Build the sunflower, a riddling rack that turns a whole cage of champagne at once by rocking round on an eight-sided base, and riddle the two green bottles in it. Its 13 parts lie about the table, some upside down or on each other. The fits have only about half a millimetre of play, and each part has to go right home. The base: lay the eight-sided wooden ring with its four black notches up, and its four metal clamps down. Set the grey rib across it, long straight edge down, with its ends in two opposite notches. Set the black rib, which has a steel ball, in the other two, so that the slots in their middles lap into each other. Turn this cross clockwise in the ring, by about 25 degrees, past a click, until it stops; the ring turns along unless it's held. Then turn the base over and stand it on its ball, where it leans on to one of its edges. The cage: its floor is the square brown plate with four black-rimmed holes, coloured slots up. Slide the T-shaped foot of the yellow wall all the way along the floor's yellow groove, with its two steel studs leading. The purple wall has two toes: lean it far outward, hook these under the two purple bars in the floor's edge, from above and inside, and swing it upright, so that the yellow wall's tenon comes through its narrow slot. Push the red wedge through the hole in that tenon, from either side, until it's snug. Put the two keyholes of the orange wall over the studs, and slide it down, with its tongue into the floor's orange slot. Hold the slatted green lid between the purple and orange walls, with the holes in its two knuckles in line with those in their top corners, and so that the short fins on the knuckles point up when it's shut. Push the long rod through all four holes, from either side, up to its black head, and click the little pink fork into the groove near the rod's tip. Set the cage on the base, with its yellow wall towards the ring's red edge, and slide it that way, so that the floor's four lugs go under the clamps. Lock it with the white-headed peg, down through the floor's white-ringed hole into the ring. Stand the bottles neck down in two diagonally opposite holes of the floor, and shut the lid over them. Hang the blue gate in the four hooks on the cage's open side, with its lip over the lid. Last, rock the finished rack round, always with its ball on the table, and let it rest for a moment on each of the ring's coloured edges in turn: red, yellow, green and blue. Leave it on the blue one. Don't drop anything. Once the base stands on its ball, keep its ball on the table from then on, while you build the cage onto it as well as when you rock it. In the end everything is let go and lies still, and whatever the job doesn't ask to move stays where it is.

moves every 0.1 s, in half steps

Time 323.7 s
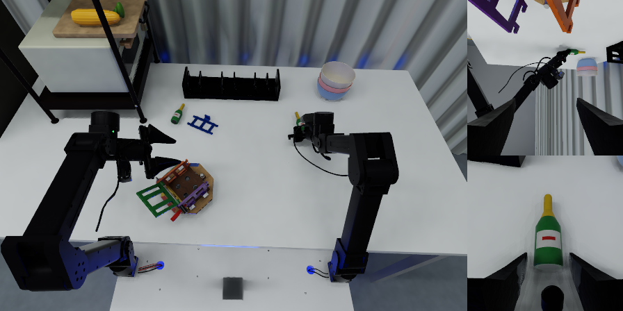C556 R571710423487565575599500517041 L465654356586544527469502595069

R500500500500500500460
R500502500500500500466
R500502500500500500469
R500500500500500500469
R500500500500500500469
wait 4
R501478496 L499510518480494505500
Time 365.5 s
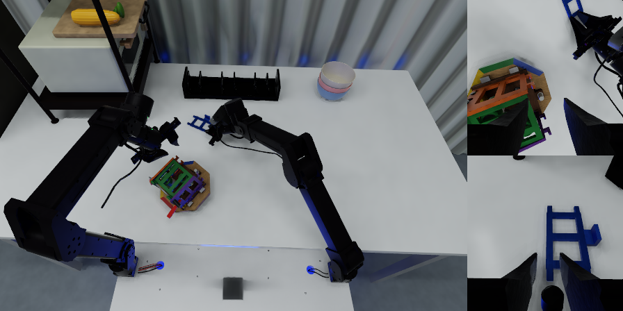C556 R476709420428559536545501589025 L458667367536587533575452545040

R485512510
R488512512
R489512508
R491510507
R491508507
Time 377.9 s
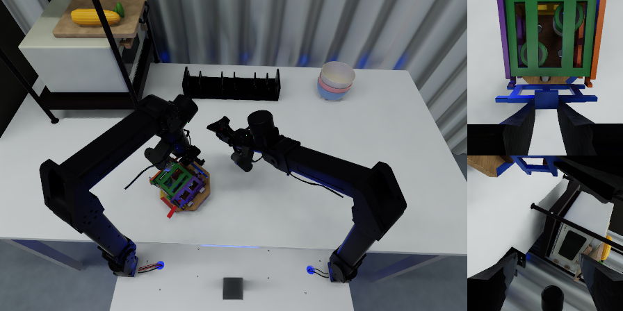C556 R487663381418534546455412484069 L470674362515598512425503567024

R487498492508486503500 L497496508
R497502494 L497496507
R499504494 L499498504
R499506496
R499506496
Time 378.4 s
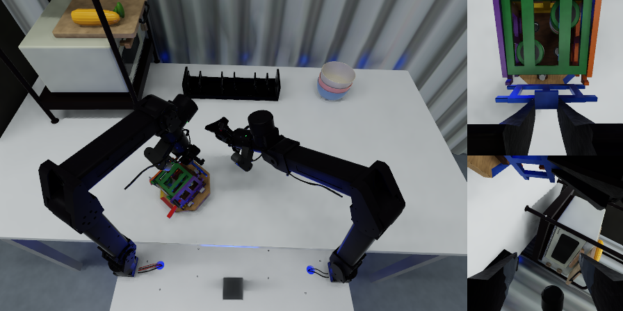C556 R486662380416532544456412480069 L469674363514598514425501567024

R499504496
R500504498
hold
hold
L499502494498492500490
L498506488498484498490
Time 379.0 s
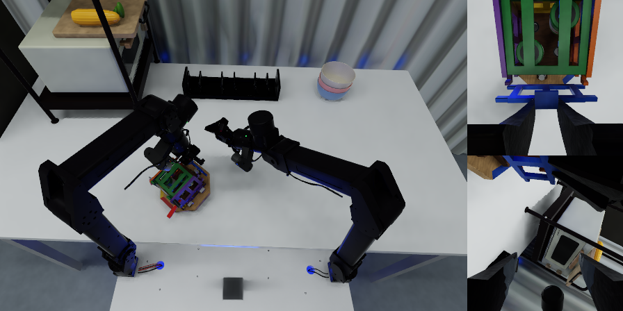C556 R486662380416532544456412480069 L469674363514598515424501565024

L496506486498486498490
L494506487498492500490
L493504495
L494504501
L494502501500502500490
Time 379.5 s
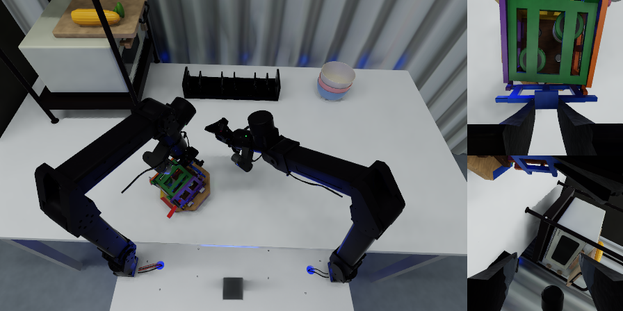C556 R486663380416532544456412480069 L468674361513598515421501561024

L496502499500506500490
L497504494502510502490
L497504494503514504490
L497502496503510504490
hold
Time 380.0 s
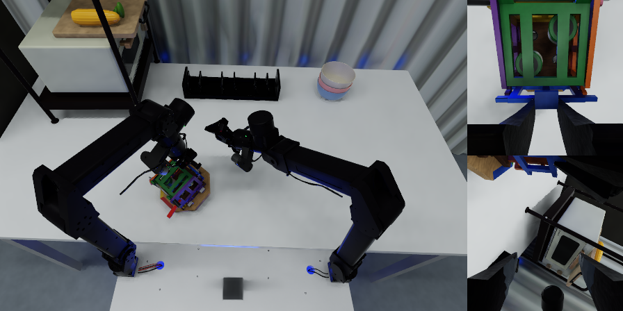C556 R486663380416532544456412480069 L467675361513598515425499566024

hold
hold
hold
L497502494
L495504491498500498490
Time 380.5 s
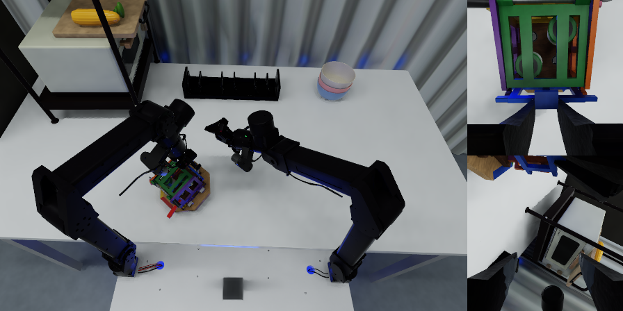C556 R486663380416532544456412480069 L467675360512598516426499567024

L495506491
L497508492
L499504496
hold
hold
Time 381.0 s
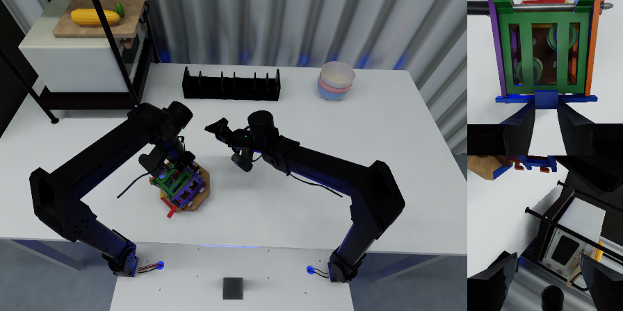C556 R486663380416532544456412480069 L466676359513598515426499567024

hold
L504506499
L504512501
L504510501
L504510501
L504514501
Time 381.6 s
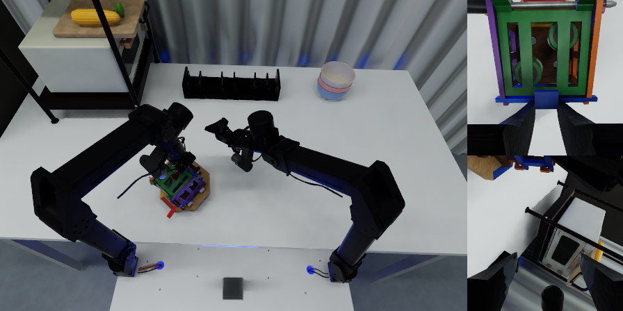C556 R486663380416532544456412480069 L466678360513598515426499567024

L504512501
L504508501
L502504500
L502502500
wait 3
R503480477488504504500 L502502500500500500514
R506462457477510505500 L502502500500500500514
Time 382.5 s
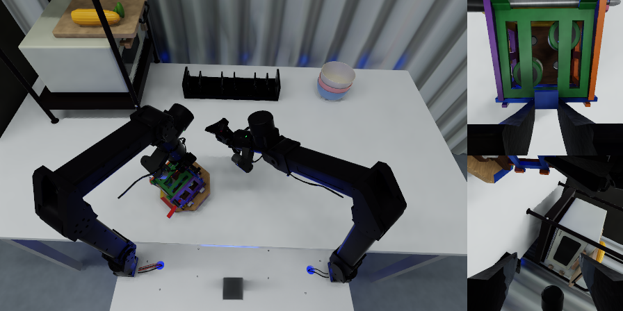C556 R486661378417534543456412484069 L466679360513598515426500567029

R517436421459524512500 L502502500500500500512
R530424401445532514500
R535440388432544520495
R535468388424552521495
R518506398423562525500
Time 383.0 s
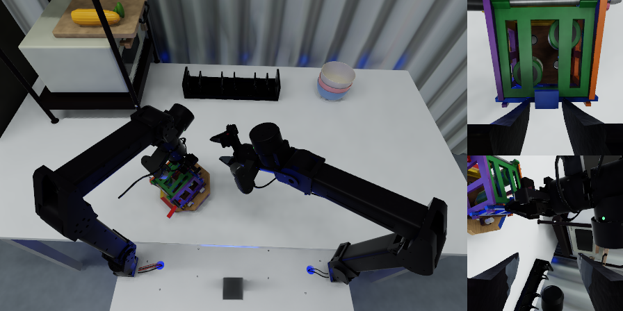C556 R491648353424544548470411535065 L467679360513598515426500567036

R507526410423566529500
R489544423430572536500 L495474495
R480554428435576542500 L493448491
R455564436446576548500 L493426493500502500464
R436572445455574553500 L491418493498504500464
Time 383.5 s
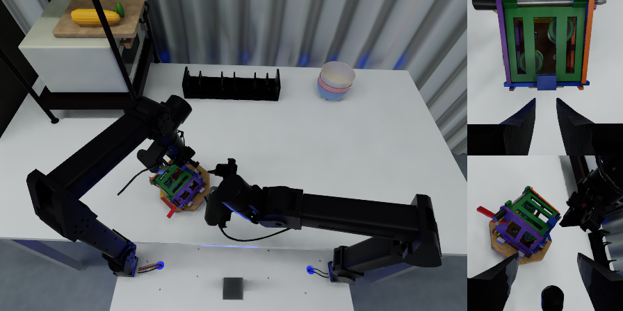C556 R484662333440553560520438576065 L466669360514598516426499567013

R419584459467562551500 L484420498494522503477
R413588470475552550500 L478426501492542503500
R420588477482542545500 L469474506492572501500
R426586478488536542500 L463520509492594497500
R445562484493528535500 L460548516497606490500
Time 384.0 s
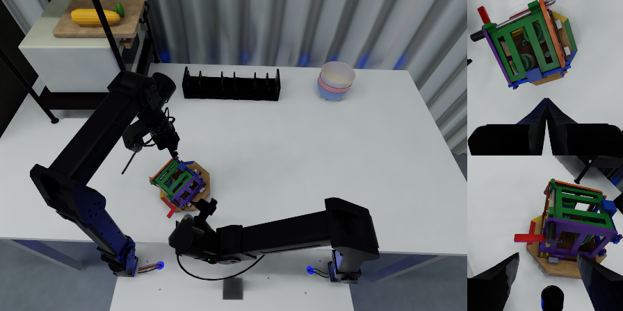C556 R467688324448549570558461571065 L460661363520598504462504592000

R462542487496522529500 L460552520504608483500
R479510497499514520500 L460552520515606476500
R490492501500508512500 L458556520522604471500
R495486505501504508500 L456560520529602466500
R497488505503504506500 L454566521535598463500
